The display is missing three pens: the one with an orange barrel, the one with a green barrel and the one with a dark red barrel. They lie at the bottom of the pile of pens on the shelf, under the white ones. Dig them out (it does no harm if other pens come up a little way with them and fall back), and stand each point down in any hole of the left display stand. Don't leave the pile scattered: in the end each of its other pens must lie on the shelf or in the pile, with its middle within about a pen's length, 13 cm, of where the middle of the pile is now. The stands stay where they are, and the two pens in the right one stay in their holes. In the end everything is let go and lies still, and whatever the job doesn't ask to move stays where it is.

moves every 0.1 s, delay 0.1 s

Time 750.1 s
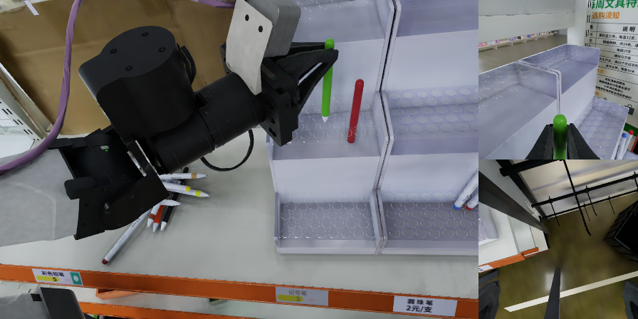C554 R602563267514590541592503462090 L508563327585504552552500415009

L499512501
L499513501
L499515502
L498516502
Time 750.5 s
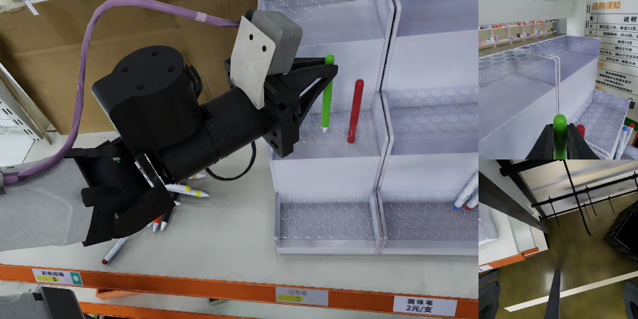C554 R602563267514590541592503462090 L508568327585505552552500415009

L499514502
L498510502
L499505502501499497493
L498504502501499497493
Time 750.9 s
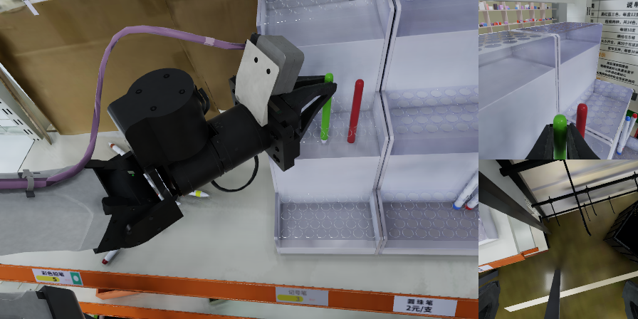C554 R602563267514590541592503462090 L508574327585505552552500415009

L498504502
L498506502
L498507503
L498506503
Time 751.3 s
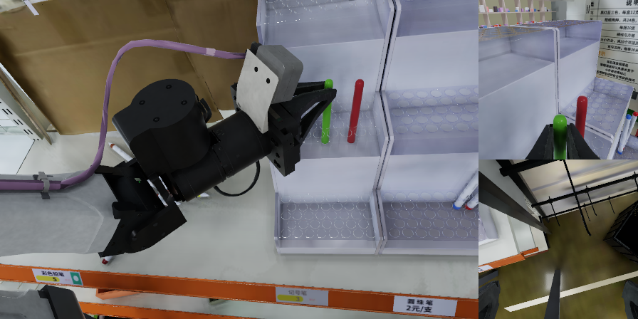C554 R602563267514590541592503462090 L508576327585504552552500415009

L498503503
L498503503
L499503503
L499503503
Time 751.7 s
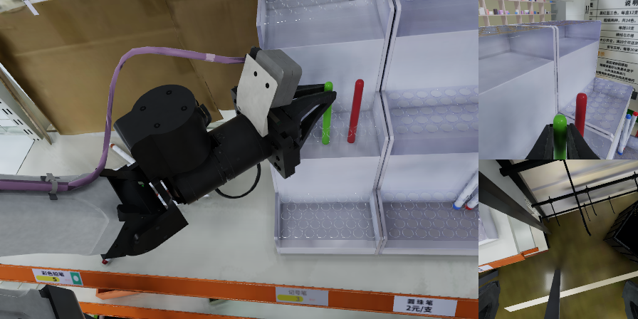C554 R602563267514590541592503462090 L508577327586502552552500414009

L499502502
L499502502
L499502502
L499502501
L500502501
L500502500
L500502501
L500502501
L500502501
L500502500
L500502500
L500502500
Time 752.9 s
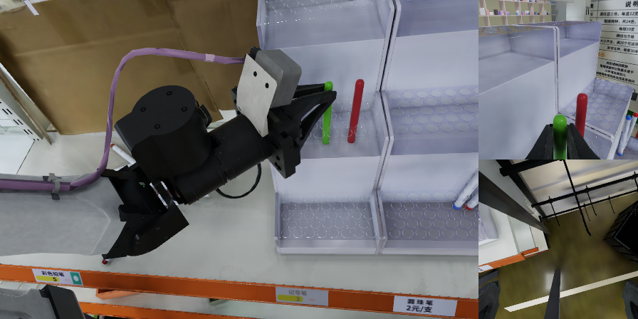C554 R602563267514590541592503462090 L508577327585502552552500414009

L500502501500500501521
L500502501500500501521
L500502500500500501516
L500497499
L500494499
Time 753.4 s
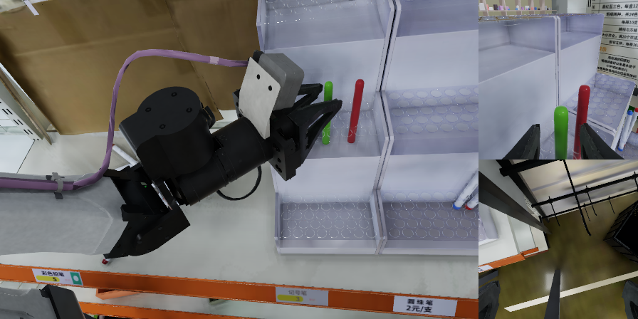C554 R602563267514590541592503462090 L508579327585505552552499415028

L500494499
L492492494500500502500
L484490489498500504500
L472487485494499508500
L465493483491498513500
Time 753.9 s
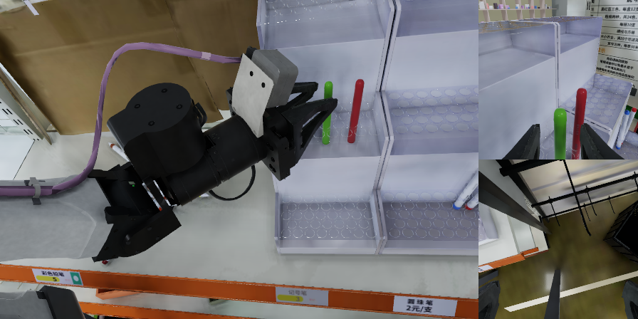C554 R602563267514590541592503462090 L506575325585505552552499415028

L464507490484495517500
L466517499478492520500
L468520505475490521500
L467520507473488520500
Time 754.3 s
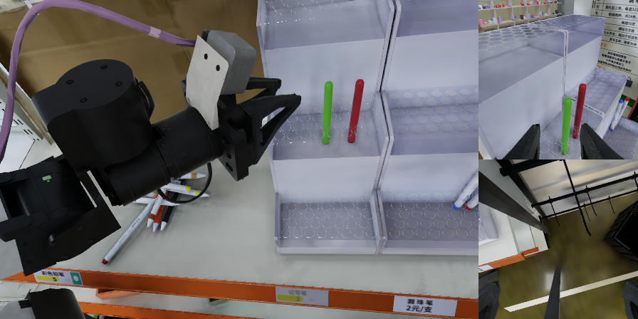C554 R602563267514590541592503462090 L495570323581519555556497418028

L465519505473487519500
L463518504473486517500
L462518504474486517500
L461519504474486516500
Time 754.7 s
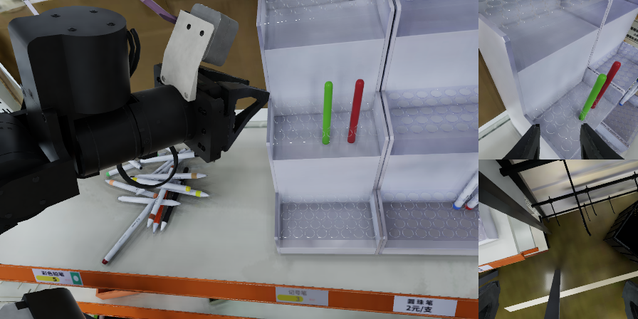C554 R602563267514590541592503462090 L486571326569544557568489427028

L462523505474487516500
L461525504473487516500
L461530505474488515500
L462532504475488514500
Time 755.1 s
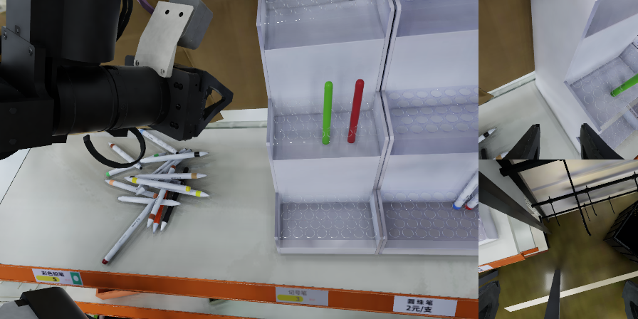C554 R602563267514590541592503462090 L475576330551566555580486442028

L473526499481492509500
L476525500483494508500
L476524503484494507500
L476523507485493507500
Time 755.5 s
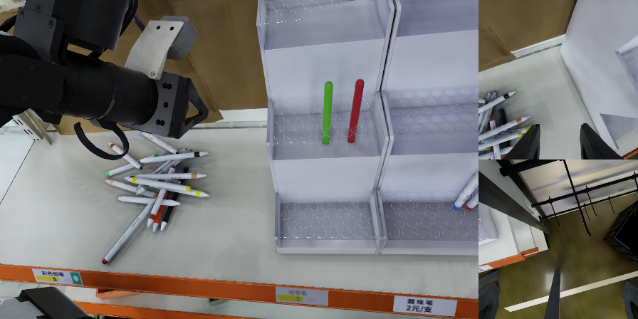C554 R602563267514590541592503462090 L465585333537581545588486454028

L476526508485494507500
L475527508485494508500
L477524508486495507500
L476525508485495507491
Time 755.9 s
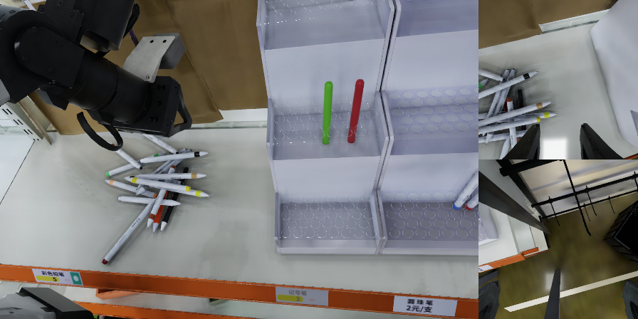C554 R602563267514590541592503462090 L456594337525590535593487466028

L474525509485494508491
L475523509486494508495
L475527508486494509500
L476527506486494509500
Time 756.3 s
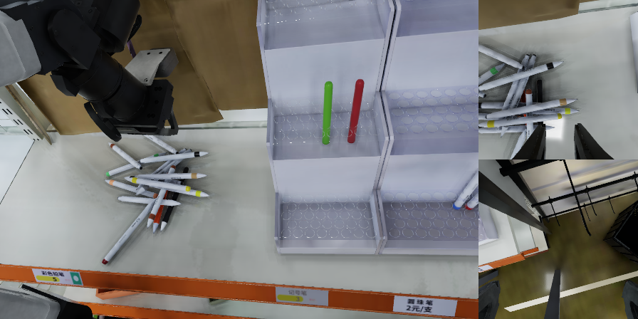C554 R602563267514590541592503462090 L449602340517596524596489475020

L477526505486494508500
L483524503488495507500
L489521499490496506500
L493518497492497505500
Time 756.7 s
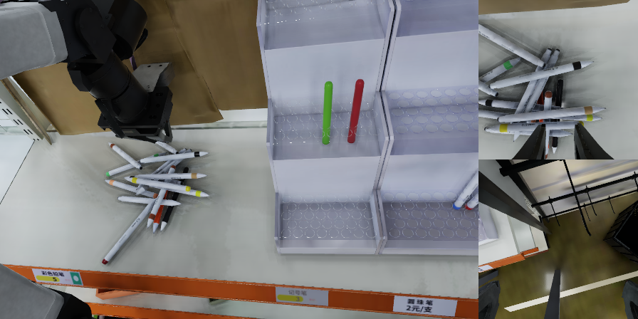C554 R602563267514590541592503462090 L443611344508599512598494482020

L494515497493497505500
L495512498494497504500
L496508498496497503500
L498506498496497502500
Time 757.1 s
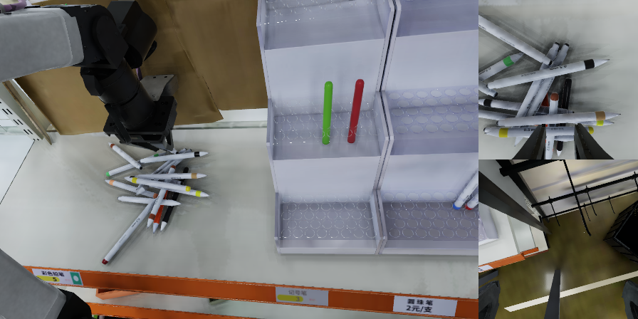C554 R602563267514590541592503462090 L442616343504600507599497484020

L498506499497497502500
L498509498496497503500
L498510499496497503500
L498509498496497503500
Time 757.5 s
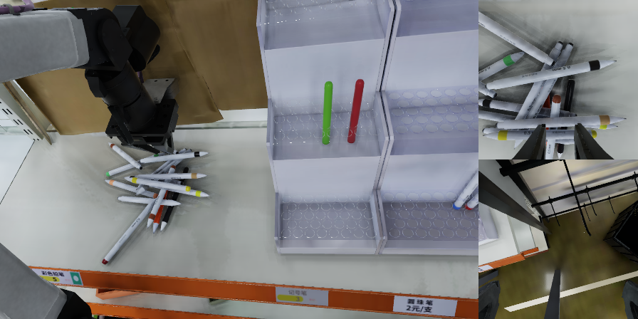C554 R602563267514590541592503462090 L441618343503600504599498486020

L498506499497497502500
L499503498497497501500
L499502498498498501500
L499502498
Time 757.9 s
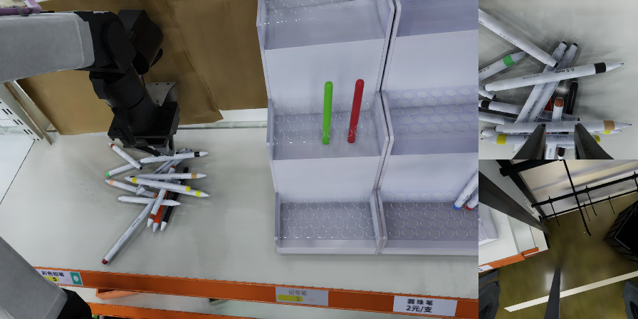C554 R602563267514590541592503462090 L441620343502600503599499487020

L499502498
L499502498498499501500
L499501498
L499500498
L499499498
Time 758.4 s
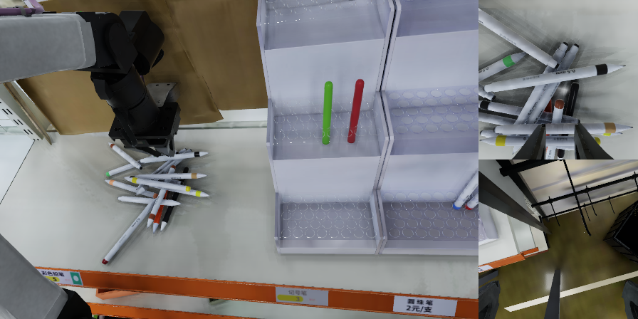C554 R602563267514590541592503462090 L441621344501600503599499488020

L499500497
L500500497
L500500498
hold
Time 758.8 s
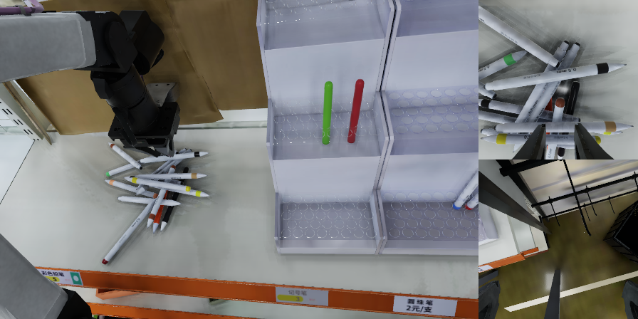C554 R602563267514590541592503462090 L441620343501600502599499488020

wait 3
L495501500499500500500
L490501500
L481502501498500500490
L473503501498500500490
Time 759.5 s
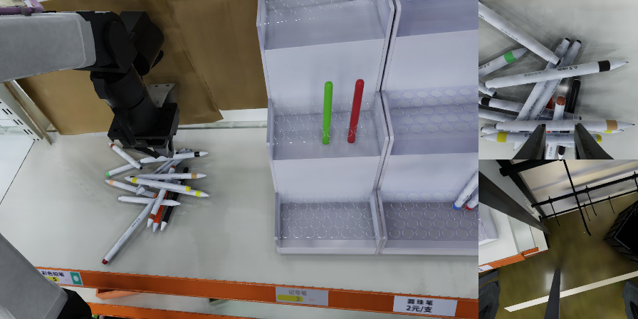C554 R602563267514590541592503462090 L440620343501600501599500489018

L467506501497501500491
L465507500496502500500
L476514498497504500500
L486518497497504500500
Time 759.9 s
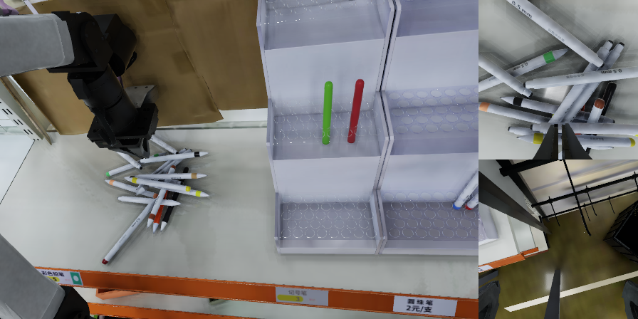C554 R602563267514590541592503462090 L430622344500600499600500492002

L495521497499504499500
L498523498500504499500
L499522499500503499500
L500520501
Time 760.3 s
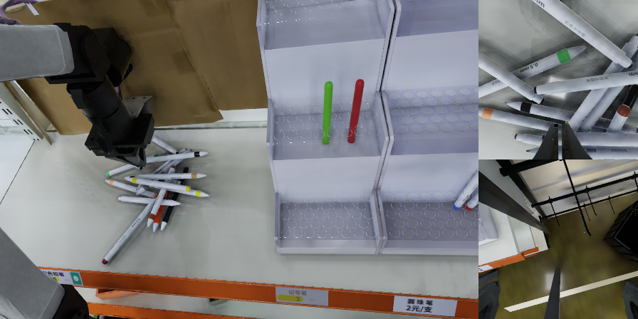C554 R602563267514590541592503462090 L428627343500600496600500490002

L500518502
L500518501
L500513500
L500509500
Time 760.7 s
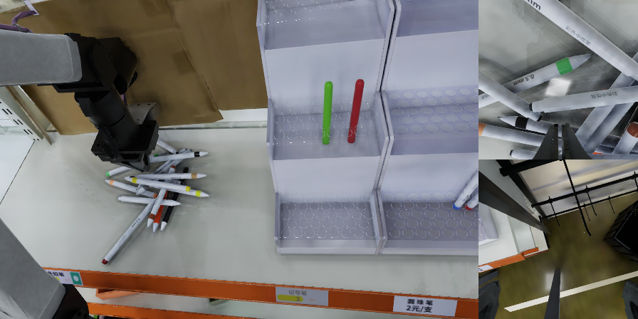C554 R602563267514590541592503462090 L428631344500600496599500490002

L503506499
L507505497
L510505495
L513505494
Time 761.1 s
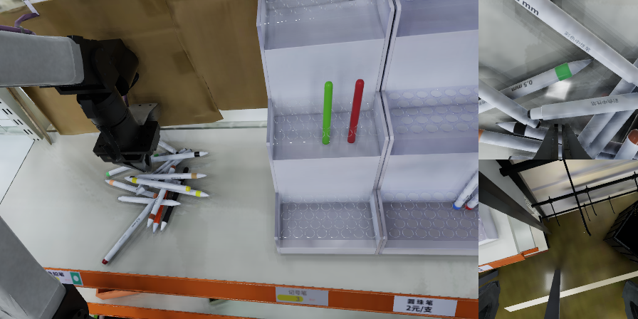C554 R602563267514590541592503462090 L428632344500600497599500489002

L514504494
L514504494
L510504495
L508503494501499499507
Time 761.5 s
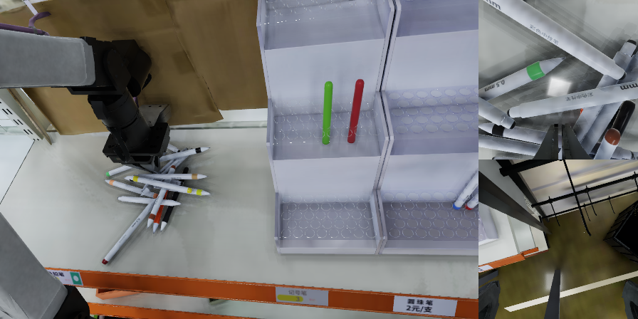C554 R602563267514590541592503462090 L433632343500600497599500487002

L507503495501499499507
L506503495501499499505
L507501496501499499519
L508500496501499499519
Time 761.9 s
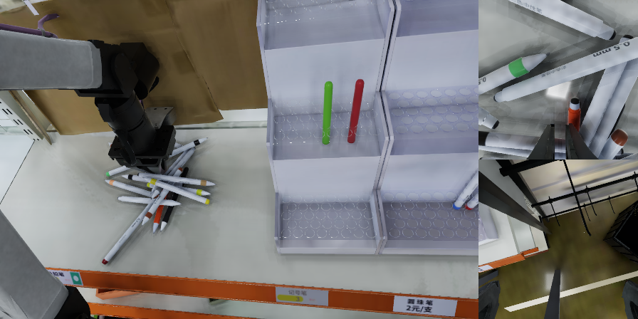C554 R602563267514590541592503462090 L435633342499600497599500488012

L508500496501499499510
L507500496
L504500496
L502500497
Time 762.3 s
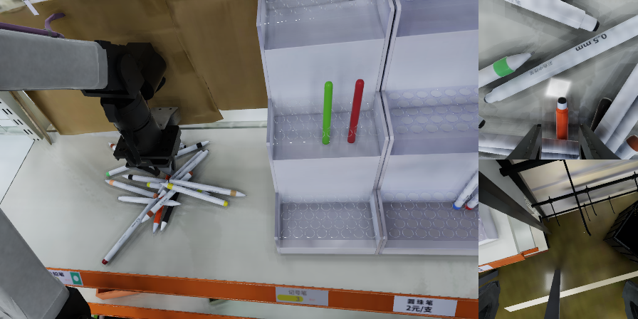C554 R602563267514590541592503462090 L437633342499600497599500488026

L501500497
L501500497
L501500497
L501499498
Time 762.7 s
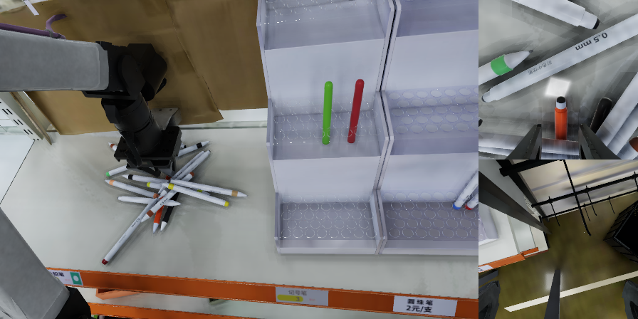C554 R602563267514590541592503462090 L437633341499600496599500489026

L501498501
L501497502
L501498502
hold
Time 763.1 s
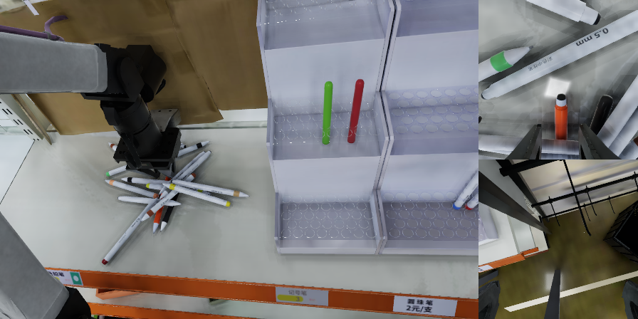C554 R602563267514590541592503462090 L437633341499600497599500489026

hold
hold
L500501500501500500500
L500502500503500499500
L500503501505500499500
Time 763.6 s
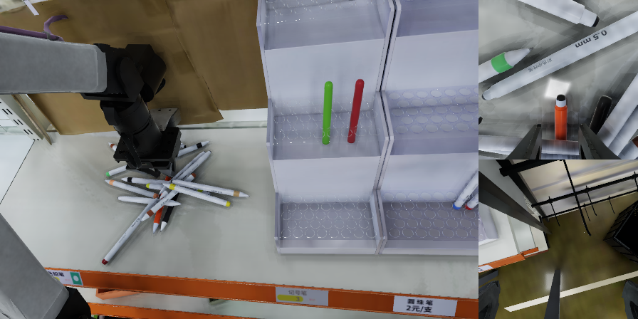C554 R602563267514590541592503462090 L437633341500600498599500489026

L501504502508500499500
L501504505510500499500
L501505506511500499500
L501505508511500499493
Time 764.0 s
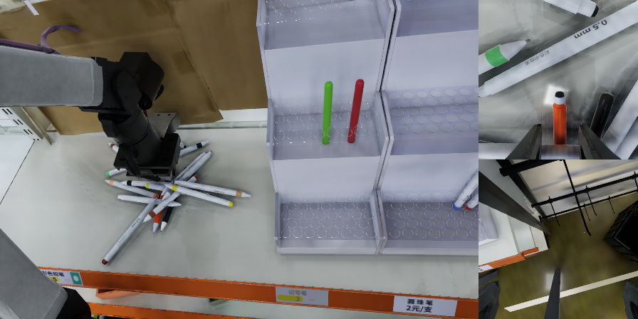C554 R602563267514590541592503462090 L437635339501600504599499488026

L500504509511500499493
L500502509508500500500
L500500508506500500500
L500500508504500501500
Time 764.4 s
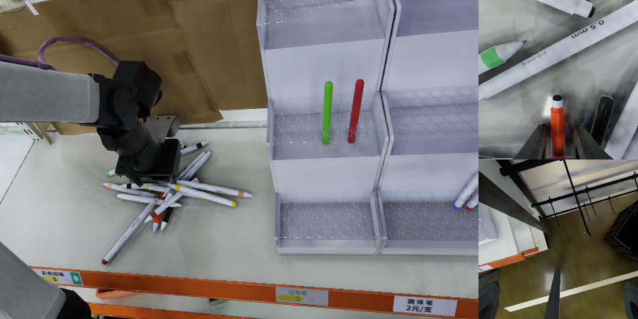C554 R602563267514590541592503462090 L438636340503599512599499488019

L499500505
L498500504
L498500502
L498500501
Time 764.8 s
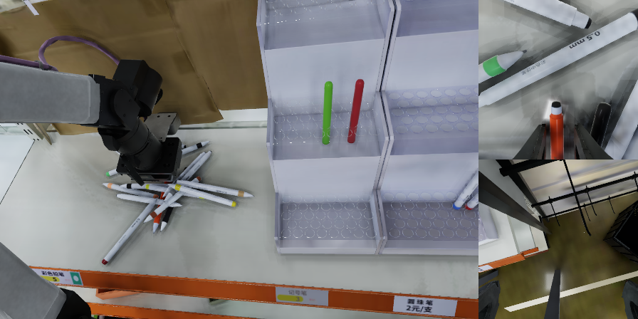C554 R602563267514590541592503462090 L438636341503599514599499488019

hold
hold
hold
hold
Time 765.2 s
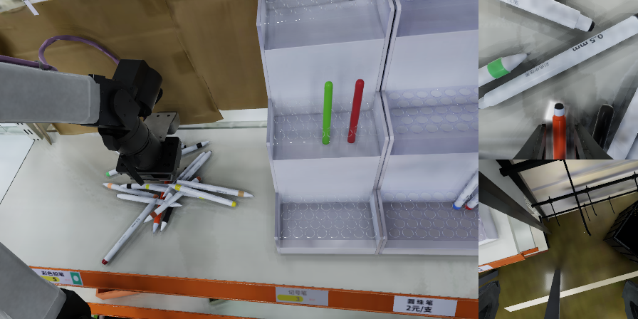C554 R602563267514590541592503462090 L437636341502599515599500488019

L500501500499500499481
L500501500499500499481
L500500500499500499492
L501500500499500500493
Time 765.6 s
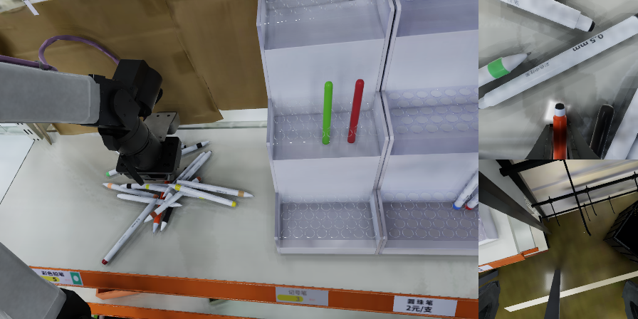C554 R602563267514590541592503462090 L437636341502599515599500488009

L501500500500500500493
L502499506
L502499510501500499493
L503497518503500499493
L503495522505500499493
L503492522508500499493
